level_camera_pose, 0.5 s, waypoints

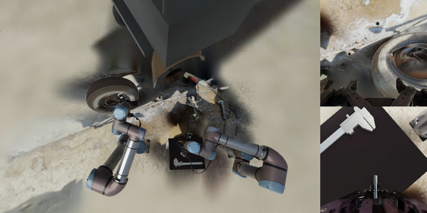R 221 1246 -60, -1 100 0, -77 -1 64, 8. L -231 1064 293, 2 87 49, -100 1 2, 88. Camera 1480, 0 97 23, 100 0 0
R555812235499600500423499564008 L442766323502587549400501502088

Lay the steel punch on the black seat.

R555811235499600500423499564024
